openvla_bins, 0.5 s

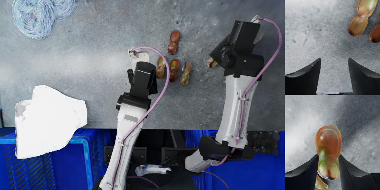R 309 -161 647, 33 -41 85, 76 65 2, 34. L 13 -50 656, 11 -48 87, 98 -6 -16, 48. Camera 761, -7 17 -98

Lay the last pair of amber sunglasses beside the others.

76 109 131 124 137 69 0 85 167 123 141 152 85 141
